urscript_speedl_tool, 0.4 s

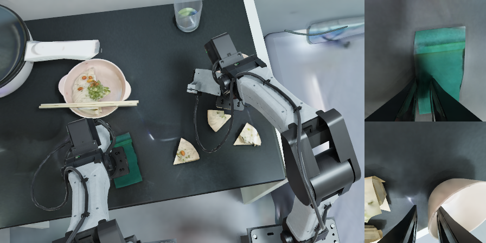R 121 959 366, 6 97 25, 16 -25 95, 30. L -173 988 185, 5 97 22, 96 -11 25, 21. Camera 1004, 0 96 29, 100 0 0

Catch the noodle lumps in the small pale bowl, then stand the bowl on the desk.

speedl(in_tool([0.000, 0.001, 0.000, -0.01, 0.00, 0.00]), a=5) # right
rq_move(241) # right
speedl(in_tool([0.001, 0.001, 0.001, 0.00, 0.00, 0.00]), a=5) # left
rq_move(227) # left
